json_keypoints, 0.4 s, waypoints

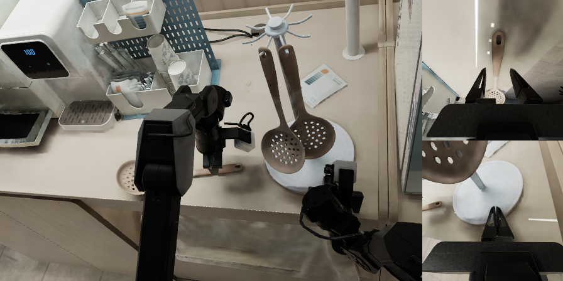R 435 91 23, 85 25 -46, 12 -95 -30, 0. L 451 356 45, 0 18 -98, -98 -21 -4, 47. Camera -5 4 871, 50 36 -79, 22 -93 -29
{"right": {"points": [332.8, 60.5, 77.5, 434.0, 100.3, 25.8, 436.4, 81.3, 19.7]}, "left": {"points": [451.0, 333.3, 163.4, 418.7, 348.5, 44.0, 484.1, 362.5, 46.9]}}

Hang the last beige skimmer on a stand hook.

{"right": {"points": [328.9, 52.4, 58.1, 427.6, 89.1, -0.2, 429.7, 69.9, -5.3]}, "left": {"points": [450.5, 336.1, 165.1, 418.2, 350.6, 45.6, 484.0, 365.0, 48.5]}}
